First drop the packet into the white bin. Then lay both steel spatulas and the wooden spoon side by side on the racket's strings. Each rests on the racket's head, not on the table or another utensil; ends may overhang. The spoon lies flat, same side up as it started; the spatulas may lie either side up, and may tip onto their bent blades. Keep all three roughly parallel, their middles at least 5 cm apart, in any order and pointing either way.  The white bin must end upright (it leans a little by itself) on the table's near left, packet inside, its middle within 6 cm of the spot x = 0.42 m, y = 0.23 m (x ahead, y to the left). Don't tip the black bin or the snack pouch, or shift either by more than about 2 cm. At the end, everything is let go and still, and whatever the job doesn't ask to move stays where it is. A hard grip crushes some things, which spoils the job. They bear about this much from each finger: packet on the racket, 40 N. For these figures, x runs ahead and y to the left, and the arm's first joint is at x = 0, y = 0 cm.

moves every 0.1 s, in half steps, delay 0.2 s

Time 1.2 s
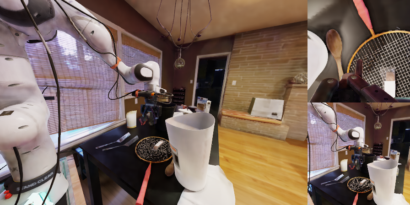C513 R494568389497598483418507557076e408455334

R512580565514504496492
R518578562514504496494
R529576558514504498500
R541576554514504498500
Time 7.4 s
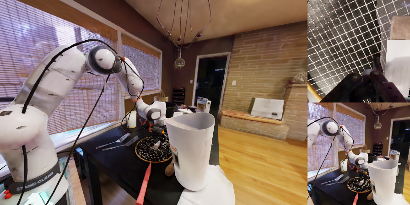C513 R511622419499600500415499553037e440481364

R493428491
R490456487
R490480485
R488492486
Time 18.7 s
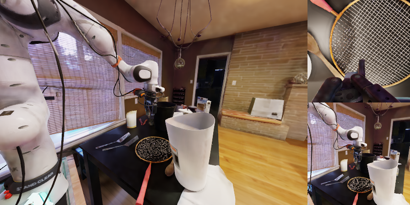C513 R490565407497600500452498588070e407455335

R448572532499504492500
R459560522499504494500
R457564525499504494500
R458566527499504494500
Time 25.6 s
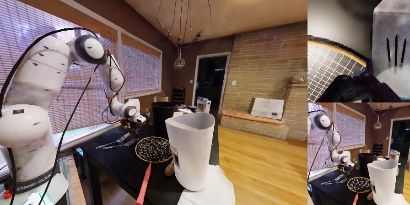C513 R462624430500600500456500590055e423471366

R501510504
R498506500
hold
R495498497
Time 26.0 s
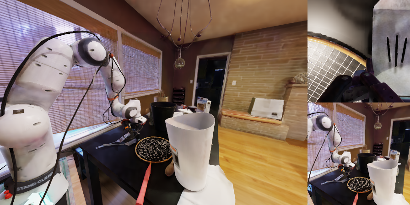C513 R463626432500600500456500590054e424473367

R495480497
R495464497
R495434497
R495404497
R495390495
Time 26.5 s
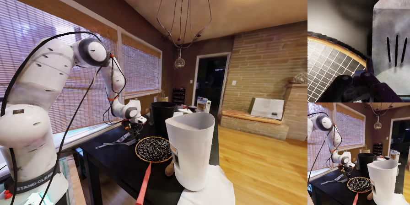C513 R464626432500600500456500590054e424472366

R491384491
R486410490
R482436487
R479460483
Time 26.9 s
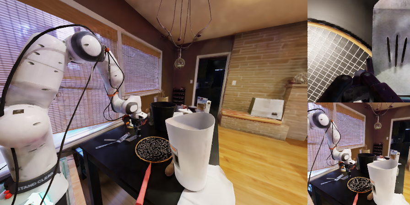C513 R466614433502600500455501589054e421468363

R477474481
R477476483
R479476485
R482474487
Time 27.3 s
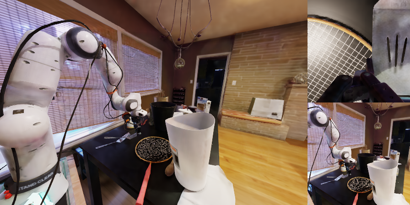C513 R465613433502600500455501589054e419466361

R488478490
R495484491
R499494494
hold
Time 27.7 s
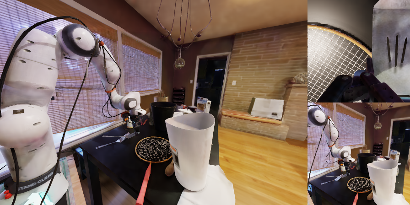C513 R463609431500600500456500590054e418465358

R504506501
R505506503
R503506506
R503506506
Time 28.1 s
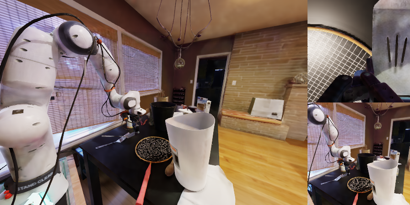C513 R463609431500600500456500590054e417464357

R503506506
R503506506
R503506506
R503506506
R503504506
R505504507
R505502507
R505500507
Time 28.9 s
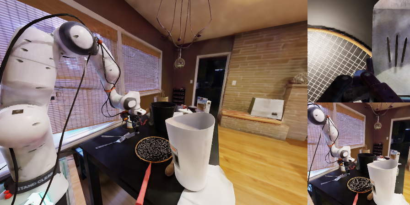C513 R462609431500600499456501590054e417464358

R503500504
hold
hold
hold
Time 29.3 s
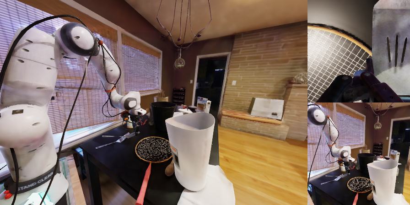C513 R463609431500600500456500590054e418465358

R520500499500496500490
R540500500500492500490
R569502500500488500490
R589502499500484500490
R595504498498484502490
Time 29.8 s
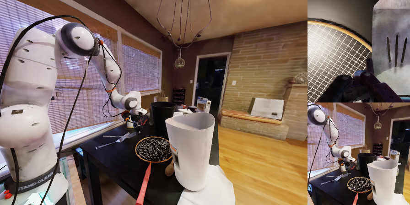C513 R468609432501600501452500588054e420466359

R599506497496482503490
R597506499496482503490
R597506501496480503490
R569504502496486503490
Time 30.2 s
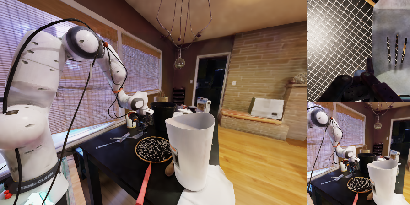C513 R482609431501600501446499584054e425468359

R569504502496486503490
R573504501496484503490
R585502501496482503490
R568502498496486503490
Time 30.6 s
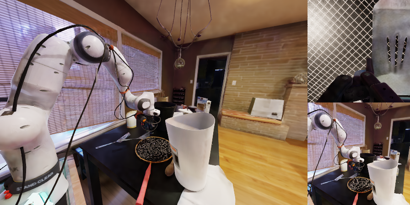C513 R493610432501600502439500579054e431472361

R573502499496486503490
R577504500497484505490
R587502501497482505490
R567502502496486503490
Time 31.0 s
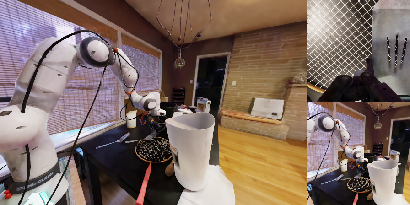C513 R504610431501600501433500575054e436476361

R571504503496486503490
R574504505496484503490
R586502505496482503490
R569502504496486503490
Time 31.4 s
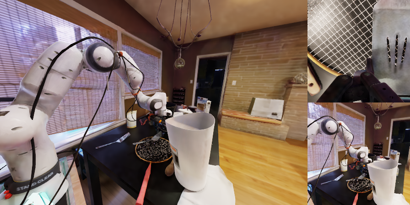C513 R516610431501600501428500570054e441481362

R573510503496486503490
R573518503496482503490
R574522505496482503490
R563534504496486503490
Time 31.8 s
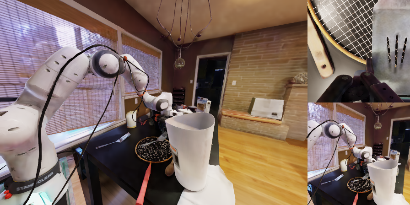C513 R528611431501600501422500563054e447488363

R549540505496492503490
R535542505496494503490
R523536507
R517524505
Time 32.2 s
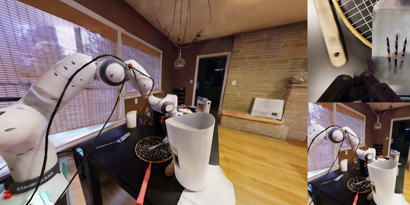C513 R535616431500600501420499560054e451494364

R510518502
R508512501
R506512497
R504514497
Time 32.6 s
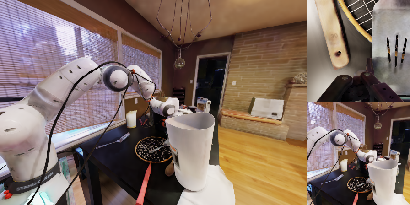C513 R537621432500600502420499560054e454499365

R504516497
R504512497
R504506497
R504502497
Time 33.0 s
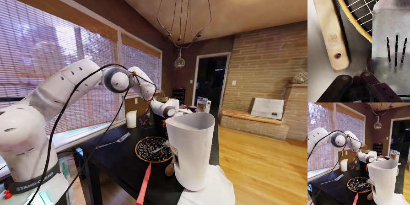C513 R537623432499600501420499560054e454500366

R504498497498498498519
R504496497498498498519
R502496498498498498519
R502496498498498498513
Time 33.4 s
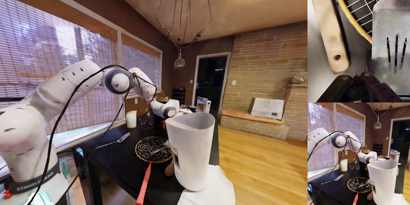C513 R537624432500600501420499560065e455501366

hold
hold
hold
hold
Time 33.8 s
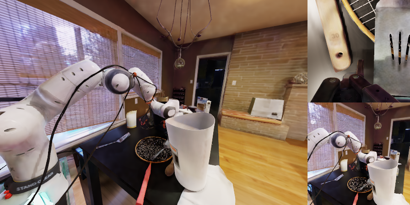C513 R538623432500600501419500559073e455501366

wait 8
R496478501
R494460499
R472426500
R452398501500502500500
R423408500503506495500
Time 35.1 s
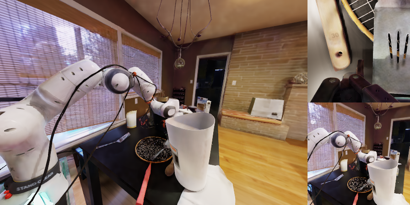C513 R537619433500600501419500559073e453497365

R400426495505508493500
R387452491507510491500
R381474488509510491500
R380484486508510489500
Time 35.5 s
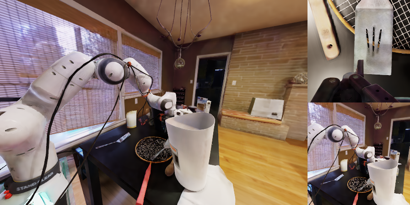C513 R526608435502600503422500562073e446487363

R384488485510510488500
R386486485510512488500
R388484485510512488500
R392480484510512486500
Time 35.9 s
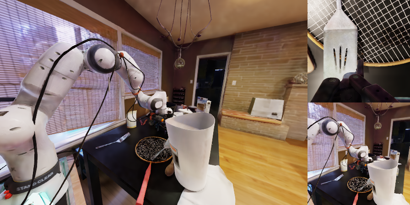C513 R512608436506600507424500565073e439478361

R394480484510512486505
R396480483510512486505
R399480485510512486500
R401478485510512486500
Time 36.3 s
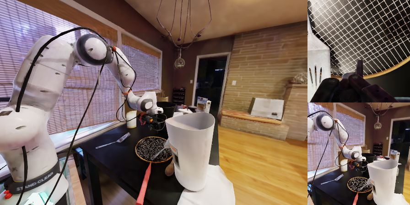C513 R495607437511599511428501570079e429471360

R401478487510512486500
R401478489512512486500
R401478489512512488500
R401478491512512488500
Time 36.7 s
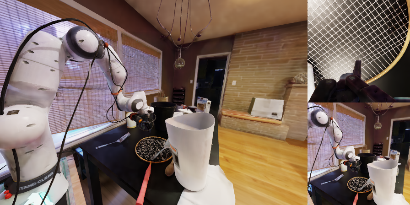C513 R480606437518598513432502573078e421466359

R403478490513510490500
R404476492515510490500
R402476495515512490500
R402476497515512492500
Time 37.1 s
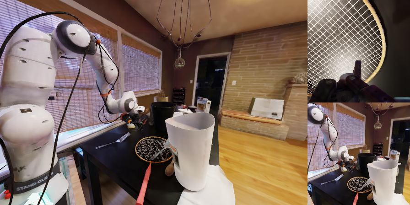C513 R466605437524596516435503576078e412463358

R399484499515512492505
R399490503515512494505
R404494507515512494500
R432494504512510496500
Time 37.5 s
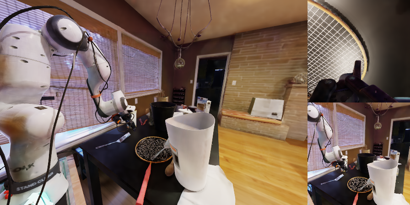C513 R451605438531593519439504580084e405461357

R447506508510506498500
R459514508506504499500
R465522509504504499500
R469528511
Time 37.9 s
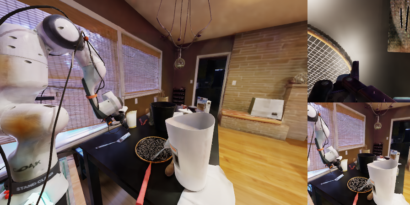C513 R443605439533592522442501581084e401461358

R476528512
R484522515
R493520517
R497518519
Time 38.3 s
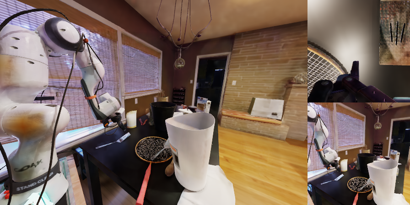C513 R437609438533592521443501582084e399462361

R497518521
R497520521
R495522521
R497518521
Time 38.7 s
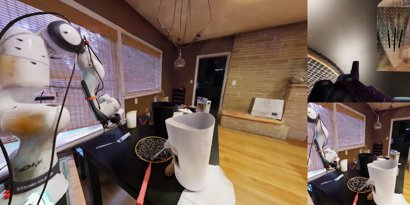C513 R436611439534592521443502582084e398463363

R499512518
R501508518
R502504516
R502502514
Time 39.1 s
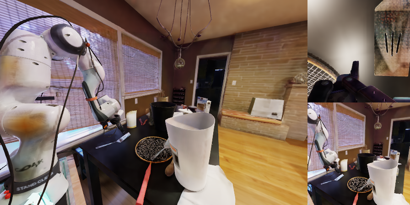C513 R436613440534592521444502582084e397464365

R502502514
R502502512
R499504508
R499504504
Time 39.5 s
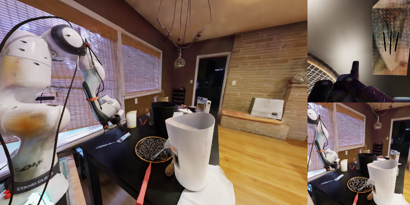C513 R436613441533592522443501582084e397465366

hold
hold
hold
hold
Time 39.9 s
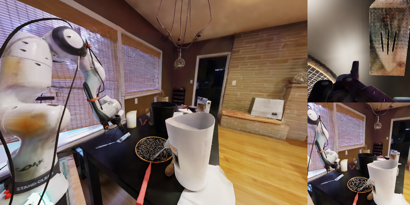C513 R436613442533592522443501582084e396465367

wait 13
R504510501
R507524505
R513540508
R518556511
R523570517
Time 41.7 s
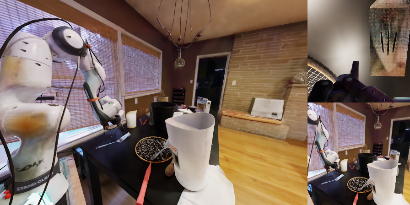C513 R436615441533592523443499582084e396467370

R521576521
R520570523
R515562522
R511546521
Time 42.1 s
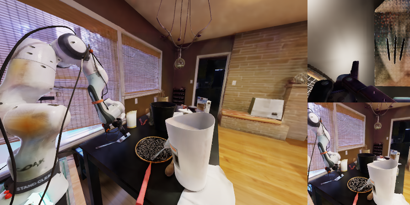C513 R439621442532592523443499582084e394471376

R509532517e494536537
R506520513502498498460e500524524
R504514512502498498460
R504510512502500500460
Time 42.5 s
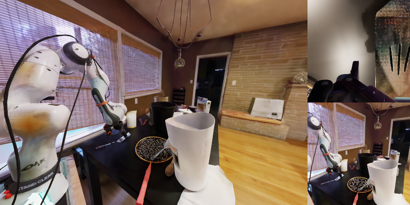C513 R439625443533592523443500582081e392476382

R504512512500500498460
R501512508500500498460
R501514504498500498460
R500512500498500500460
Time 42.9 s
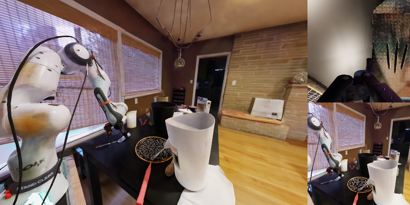C513 R440625444533591524443499582053e392477382

R500510498498500500460
R498508498
R498504498
R498502498
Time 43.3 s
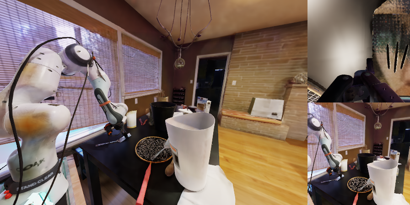C513 R440626444533591523443500582053e392478383

R495500497
R495482497
R495466497
R497436494
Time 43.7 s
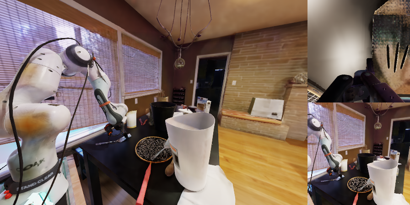C513 R440627445533591523443500582053e392478383

R498404488
R497388482
R498380476
R500402472
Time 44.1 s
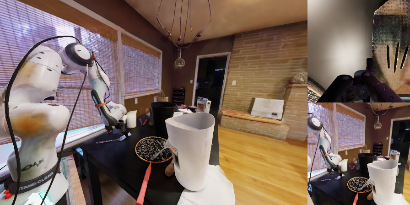C513 R440623447533592522442501582053e395474379

R498430472
R496454472
R496470476
R499474482
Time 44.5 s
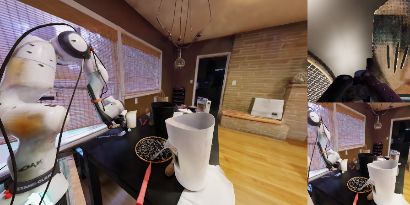C513 R440614446532592523442500581053e398467370

R502474484
R502472490
R501474494
R500480498
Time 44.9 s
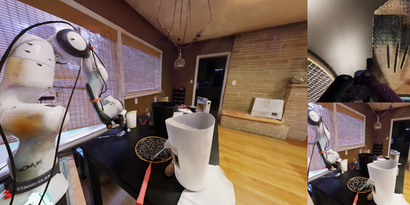C513 R440612444533592522442501582053e399466367

R498488500
hold
R500504502
R501508504
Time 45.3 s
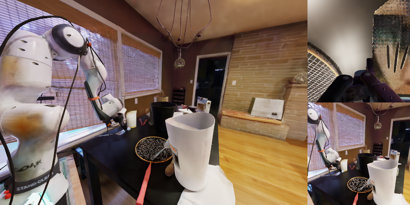C513 R440610444533592523443500582053e399464365

R503508504
R503508504
R503506504
R503506504
R503506504
R503506504
R503504506
R501502506
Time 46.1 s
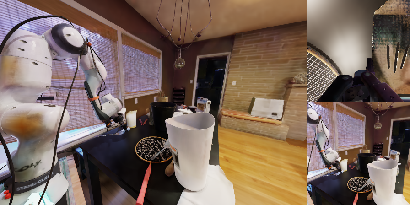C513 R440610443533592523443500582053e399464365

R501500508
R501500508
R499500506
R498500502
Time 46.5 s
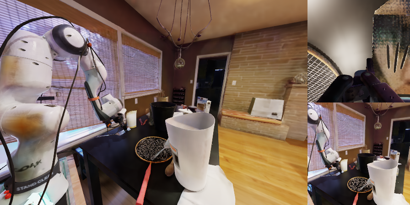C513 R440610444533592523442501582053e399464365

hold
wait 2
R516500502502498500490
R535500505502496500490
R566502506500492500490
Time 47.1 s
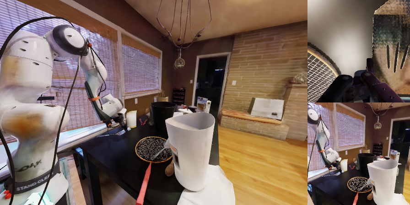C513 R440610444533592523442500582053e400465366

R590502508500488498490
R594502508500486498490
R597504510500484500490
R593504512500482500490
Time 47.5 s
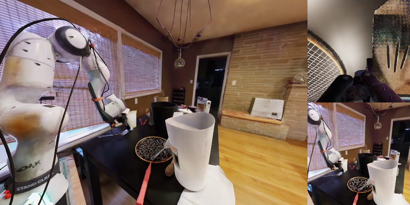C513 R452610445532591525440500580053e405466367

R589506515498482500490
R593504516498482500490
R595504516500482500490
R593502516500482500490
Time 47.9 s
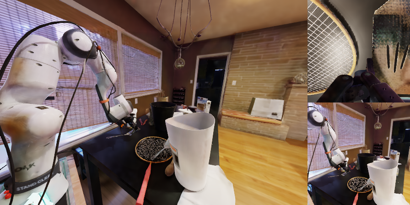C513 R464611446530592526435500576053e412469368

R595502516500482498490
R595504516500482498490
R595504516500482498490
R597506515498484498490
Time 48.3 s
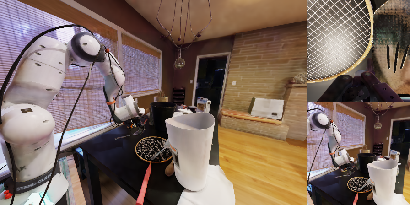C513 R480611448528591530429499570053e425472365

R599506515498484498490
R597506515496484499490
R595516516496482499490
R589524515496482501490
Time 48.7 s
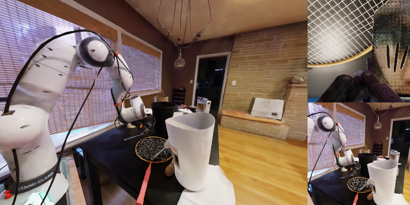C513 R494611449526591532425499566053e437477361

R575528515498484500490
R557538514498488500490
R538544510498492500490
R524544511496494501490
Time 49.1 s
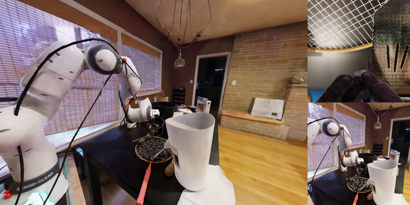C513 R505615450524591534421499561053e446483358

R516536512496494499490
R513526508496496499490e507522517
R513520506497496496490
R510516502497496496490
